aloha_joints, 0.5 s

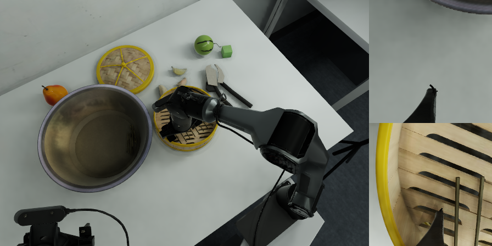R joints 24 117 -84 0 62 26, 354 -133 44, -2 -1 -100, -1 -100 1, 68. L joints -12 66 -54 0 61 16, 250 243 187, 34 -7 -94, -46 -88 -10, 77. Camera 144 1 783, 29 -20 -94, -54 -84 1
[-0.208, 1.145, -0.942, 0.002, 1.066, 0.271, 0.77, 0.414, 2.043, -1.462, -0.001, 1.080, 0.462, 0.68]

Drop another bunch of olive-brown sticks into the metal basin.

[-0.208, 1.145, -0.942, 0.002, 1.064, 0.271, 0.79, 0.414, 2.063, -1.435, -0.001, 1.032, 0.467, 0.68]
